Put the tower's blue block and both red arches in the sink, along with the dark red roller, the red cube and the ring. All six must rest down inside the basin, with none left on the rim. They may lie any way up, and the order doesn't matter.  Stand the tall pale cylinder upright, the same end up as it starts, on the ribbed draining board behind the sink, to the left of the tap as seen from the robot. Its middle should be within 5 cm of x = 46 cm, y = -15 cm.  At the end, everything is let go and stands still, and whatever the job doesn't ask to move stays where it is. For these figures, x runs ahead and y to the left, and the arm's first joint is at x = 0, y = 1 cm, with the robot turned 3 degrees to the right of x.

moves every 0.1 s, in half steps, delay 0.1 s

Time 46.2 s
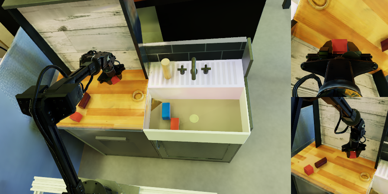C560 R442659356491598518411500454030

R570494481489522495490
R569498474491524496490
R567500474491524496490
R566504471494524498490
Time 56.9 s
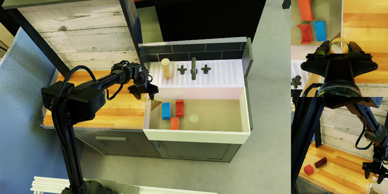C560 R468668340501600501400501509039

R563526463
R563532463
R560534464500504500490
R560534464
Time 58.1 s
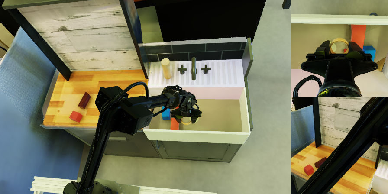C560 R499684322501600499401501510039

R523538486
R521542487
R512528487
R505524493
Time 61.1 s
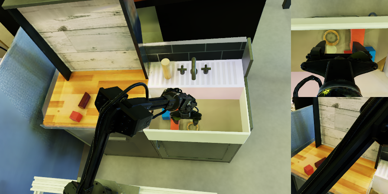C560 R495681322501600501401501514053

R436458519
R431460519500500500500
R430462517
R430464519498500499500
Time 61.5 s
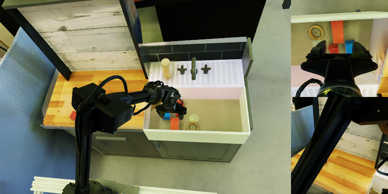C560 R483674325501600501401501517053

R430466519498500499500
R428468518498500499500
R428472518498500499500
R426474517498500499500
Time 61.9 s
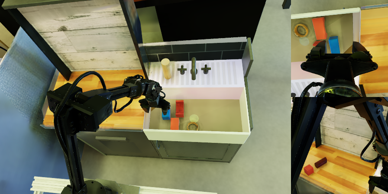C560 R471669329500600501402500521053

R427478515498500499500
R425478515500500500500
R426480517501500498500
R427482520501500498500
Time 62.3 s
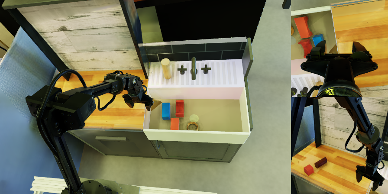C560 R458666333500600502403500525053

R425484519498500499500
R426484517498500499500
R425490515498500499500
R426494517499500497500
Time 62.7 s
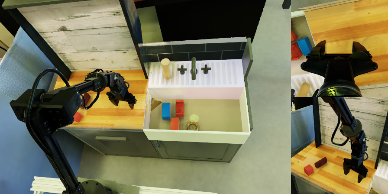C560 R446665335499600499404499529053

R426494517499500497500
R426492517501500498500
R425494515499500497500
R426496513497498497500
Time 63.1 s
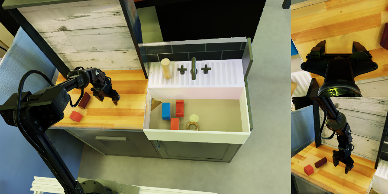C560 R432663339499600501406499533053

R425496515499498497500
R427496515499500497500
R454498507
R459498505
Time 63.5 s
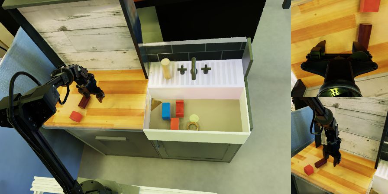C560 R418662343499600501406499534053

R459498505499500497500
R458498507
R469500502
R478502502499500497500
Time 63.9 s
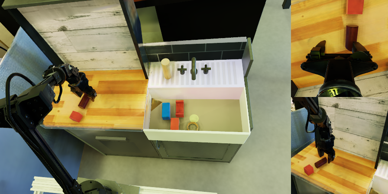C560 R412662345499600501406499535053

R478504500
R480504502
R480504501
R483504499499500497500
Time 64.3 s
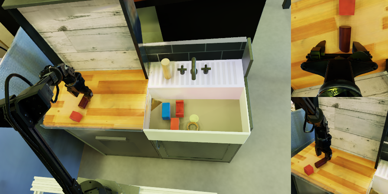C560 R409663345499600501407499536053

R484502502
R485504500
R487502499
R493500497
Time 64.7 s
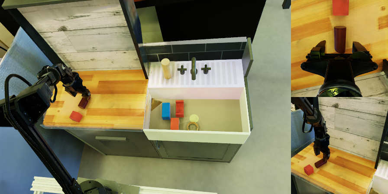C560 R406664346499600501407498537053

R495500496
R497498497
R497498497
hold
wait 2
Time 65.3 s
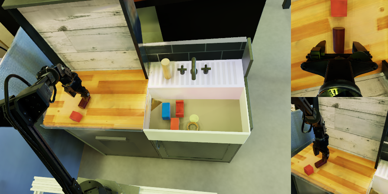C560 R405664346499600501407499537053

hold
hold
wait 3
R502520496
R502542494
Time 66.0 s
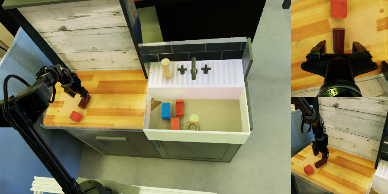C560 R405664346500600500407500536053

R500548494
R502540494
R500530496
R498524499499502502500
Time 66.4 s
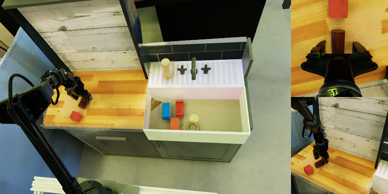C560 R405671346500600501407500536053

R498516499499500502460
R499508497499502502460
R501504498500500500460
R501504498500500500473
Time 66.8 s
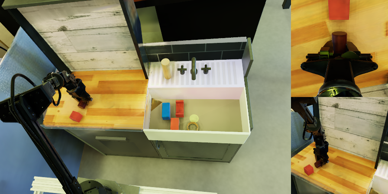C560 R405673346500600500407500536027

R499504497500502500473
R499504497499502502473
R501488498
R503470497
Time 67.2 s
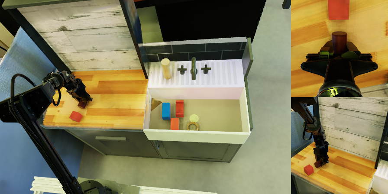C560 R405673346500600500407500537027

R504454502
R504440506503500499490
R504458506
R501480503
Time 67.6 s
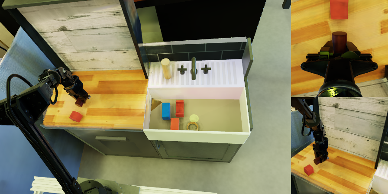C560 R405667346500600500407500537027

R502492501
R503494499
R503494499
R504494502
R502494501
hold
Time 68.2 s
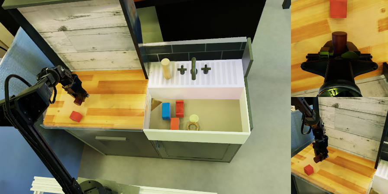C560 R405666346500600501407500537027

hold
hold
hold
R528502494
R556504491500498500490
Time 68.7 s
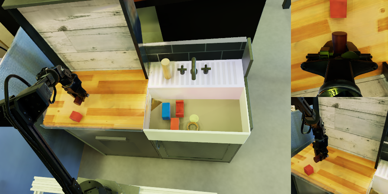C560 R405665345500600500407500537027

R572502488
R579502491501500503490
R577500491501498503490
R578502489500500500490
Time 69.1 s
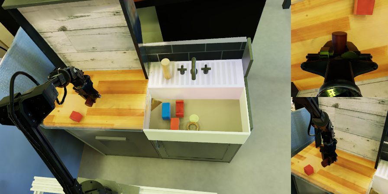C560 R420666343500600500405501532027

R575502490502500501490
R576502488502498501490
R576502488500498500490
R575500490
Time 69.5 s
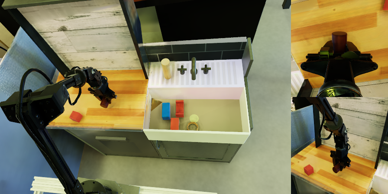C560 R434666341501600500404501529027

R576504488502500501490
R575504485500498500490
R574506487500498500490
R575508490500498500490
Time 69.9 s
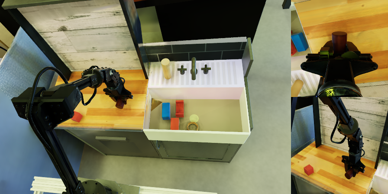C560 R446666339501600500404501526027

R576510488499498502490
R577512486499498502490
R573516485500498500490
R573516487502498501490
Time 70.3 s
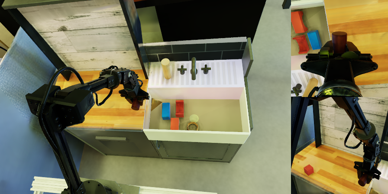C560 R461667335501600499402501522027

R573520485502498501490
R575522485500500500490
R573526485499500502490
R571528484499498502490
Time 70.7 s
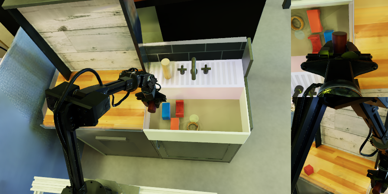C560 R473670334501600500402501518027

R572532482499498502490
R570532483499498502490
R570534488499498502490
R569536490
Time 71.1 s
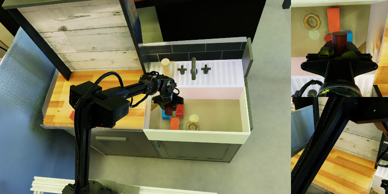C560 R486674332502600500401501514027

R568538491499498502490
R566538492
R564540496497498501490
R564542498
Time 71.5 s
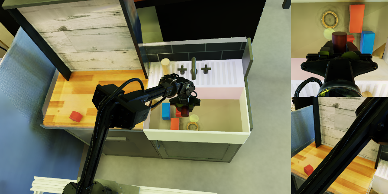C560 R501681332501600500401501512027

R538532498
R529534497
R529538499
R528540501
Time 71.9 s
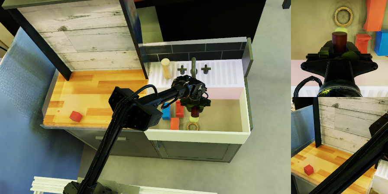C560 R508686333502600500401501512027

R517528496
R509528495
R503528497
R501528498
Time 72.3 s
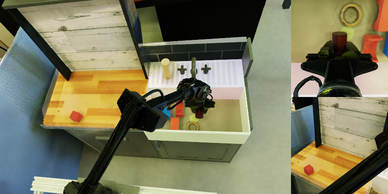C560 R510691333501600499401501513027

R501526498502498501490
R503522499
R503522499
R502522501
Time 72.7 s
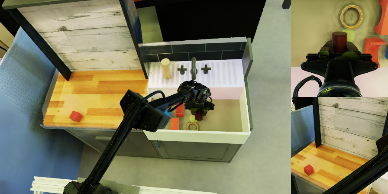C560 R510694333500600499401500512027

R504520500
R504514500500498500516
R503510499500498500516
R501508498502498501513
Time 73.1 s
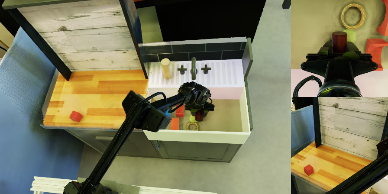C560 R510696333500600499401501512040

R501506498
R501508498
R501508498
R501506498
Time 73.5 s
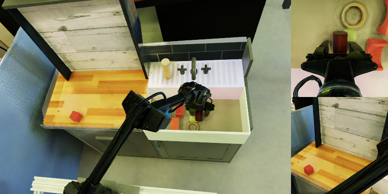C560 R510696333500600499401501510042

R501504498
hold
hold
hold
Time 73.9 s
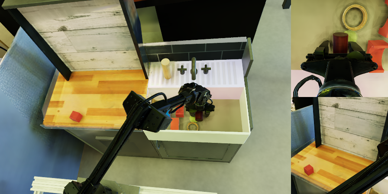C560 R511697333501600499401501510042

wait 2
R499472497
R498444495498502499500
R481434499
R467434506503500497500
R449446498
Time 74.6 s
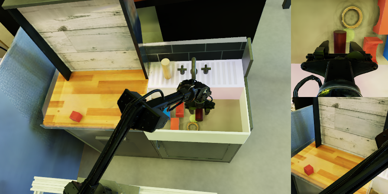C560 R509687331501600500401501511042

R441452497500502500500
R431456500500504500500
R430458502502504501500
R428460501
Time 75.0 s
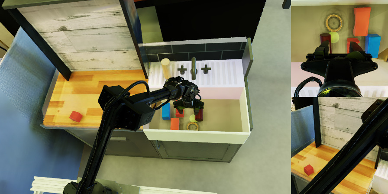C560 R497680329500600499401500513042

R431462500503504499500
R428464501
R424466501500502500500
R423470503500504500505
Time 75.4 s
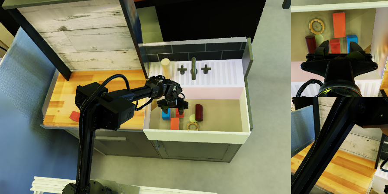C560 R485674328500600500401501517042

R425470504500504500505
R425472504500502500506
R423474503502502501500
R421478502502502501506
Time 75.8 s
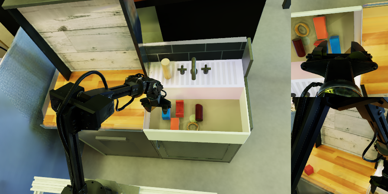C560 R473670329500600500402500520048

R421478502500504500505
R421480502500502500505
R421484502500502500500
R421484502
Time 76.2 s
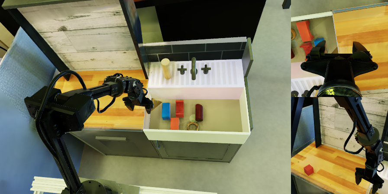C560 R457667329500600500403500526055

R420486500501500498500
R419488497500500500500
R420488495498500499500
R421490493
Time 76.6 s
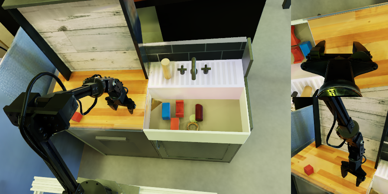C560 R445665330500600500404500529055

R419490497500500500500
R421490498
R422490500500500500500
R422494496498500499500
